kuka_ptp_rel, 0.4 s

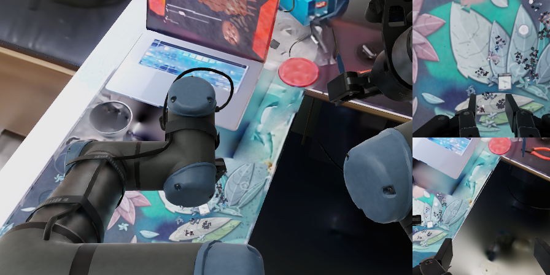R joints -72 -54 -113 -76 83 16, 375 -254 405, 46 1 -89, -1 -100 -2, 87. L joints -98 -96 -122 -49 92 -14, 442 13 88, 6 2 -100, 9 -100 -2, 34. Camera -106 61 982, 60 -9 -79, -14 -99 0

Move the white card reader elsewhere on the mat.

R: GRIP(87.6)
L: PTP_REL {A1 -1.96, A2 -4.73, A3 1.65, A4 1.17, A5 -0.03, A6 -2.50}
L: GRIP(34.2)
